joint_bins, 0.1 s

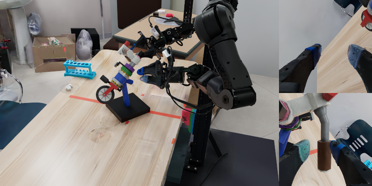R joints 12 50 -37 87 8 16 25, 334 -79 232, 60 79 -14, 74 -47 48, 29. L joints 31 -37 38 127 58 30 47, 232 138 253, 99 8 -15, -8 -54 -84, 39. Camera -55 1004 776, 27 -79 -55, -95 -32 0

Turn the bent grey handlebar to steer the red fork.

126 130 129 130 129 127 129 81 128 128 128 128 128 128 128 111
